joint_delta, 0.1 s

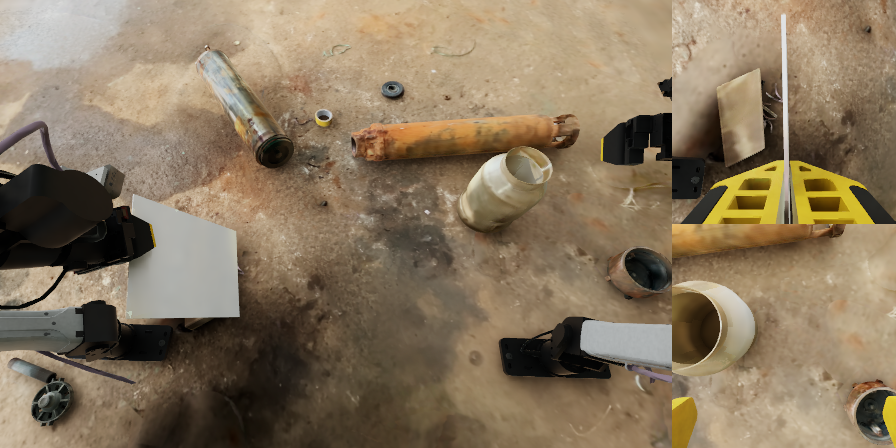R joints -13 78 98 -85 -6 -11, 275 -478 308, 45 0 -89, 0 -100 0, 94. L joints -68 59 79 -88 -17 -78, 115 281 276, 41 -22 -88, 17 -93 31, 1. Camera -83 -16 744, 45 3 -89, 4 -100 -1

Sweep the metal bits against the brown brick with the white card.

R500500500500500500501 L498550557551485590499
